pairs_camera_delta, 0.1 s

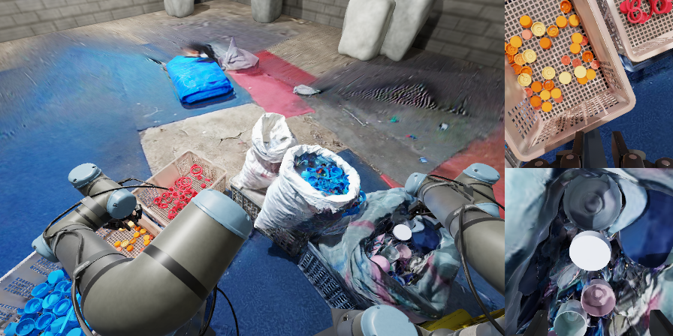R 690 226 894, -2 67 74, 88 36 -31, 87. L -460 221 845, 3 64 77, 85 -42 32, 28. Camera 1606, 1 -67 -74

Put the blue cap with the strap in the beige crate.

R: position x=+0 y=+0 z=+0 grip=+1 | L: position x=+70 y=-35 z=+23 rotation rx=+0.6 ry=+3.3 rz=+3.1 grip=+1
